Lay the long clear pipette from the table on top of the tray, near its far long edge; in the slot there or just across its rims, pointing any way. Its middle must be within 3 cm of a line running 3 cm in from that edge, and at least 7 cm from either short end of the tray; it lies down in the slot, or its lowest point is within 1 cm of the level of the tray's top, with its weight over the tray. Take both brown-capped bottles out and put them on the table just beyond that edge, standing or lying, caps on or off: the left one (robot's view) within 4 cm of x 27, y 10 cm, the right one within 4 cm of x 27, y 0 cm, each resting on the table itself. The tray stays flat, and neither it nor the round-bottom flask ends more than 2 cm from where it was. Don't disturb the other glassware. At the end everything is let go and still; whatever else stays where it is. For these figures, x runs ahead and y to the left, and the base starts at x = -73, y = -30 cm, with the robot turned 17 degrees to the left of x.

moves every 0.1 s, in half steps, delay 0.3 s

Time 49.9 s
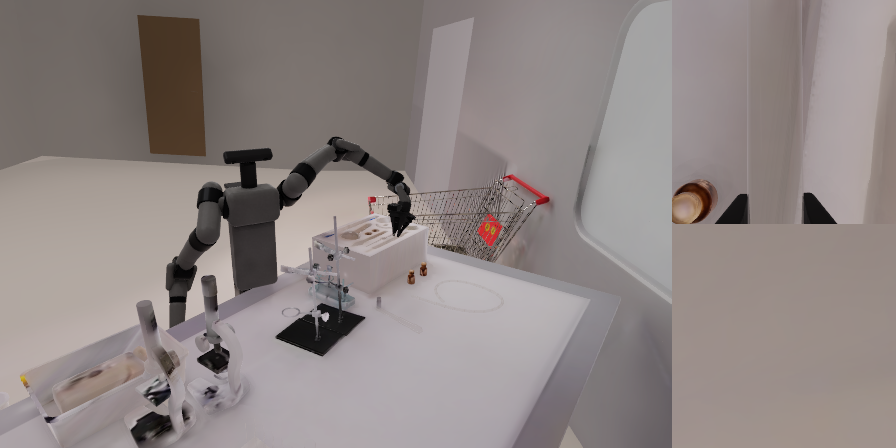C520 R349802566504582443434459437089e347690640 L558668674470586458420501560017e498585701

L493506528504508502500
L495504513
L496504507
L499502506
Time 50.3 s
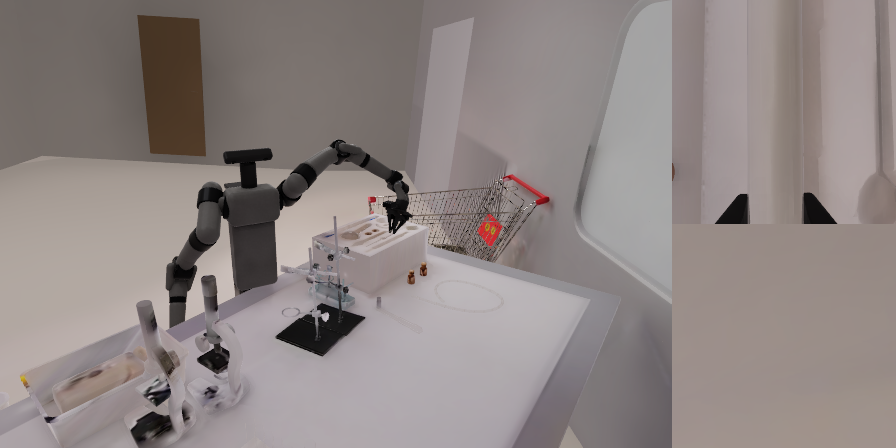C520 R349802566504582443434459437089e347690640 L556669682467586461425501566017e500587701

L499502506
L497502505
L497502505
L498500504
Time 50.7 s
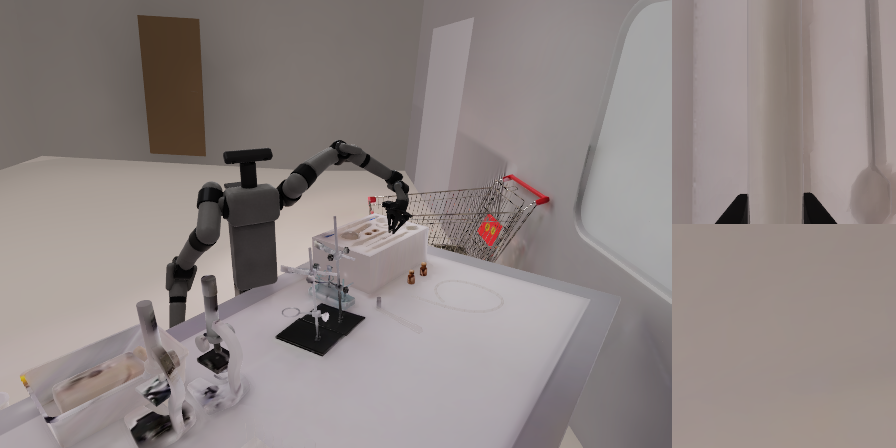C520 R349802566504582443434459437089e347690640 L556669683466586461426501567017e500588701

hold
hold
hold
L493510496
